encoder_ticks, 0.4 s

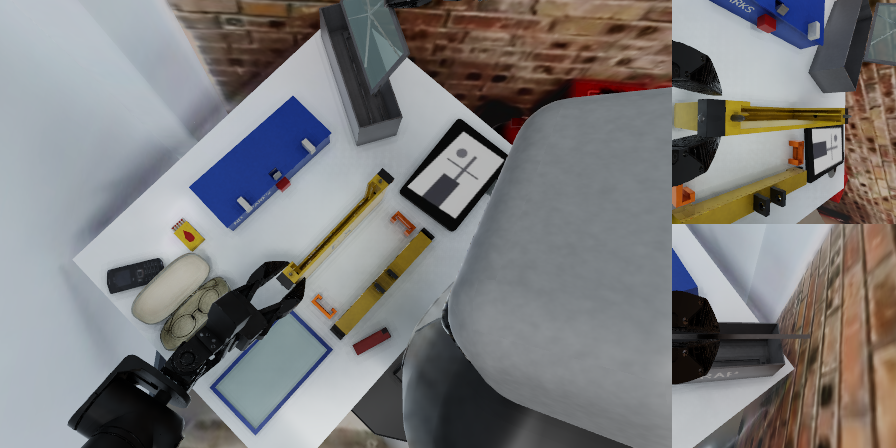R joints 52 -88 -41 -126 -144 5 -44, 466 -333 225, 58 12 -81, -45 -78 -44, 5. L joints 79 125 18 -106 49 -30 -13, 280 113 76, 0 -83 -56, -100 0 0, 36. Camera 183 100 854, 13 -14 -98, -72 -69 0
2637,1048,1579,609,412,2106,1543,5,2952,3467,2258,844,2604,1703,1900,36

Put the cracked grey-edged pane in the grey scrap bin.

2651,1036,1594,613,424,2083,1566,0,2952,3467,2258,844,2604,1703,1900,36
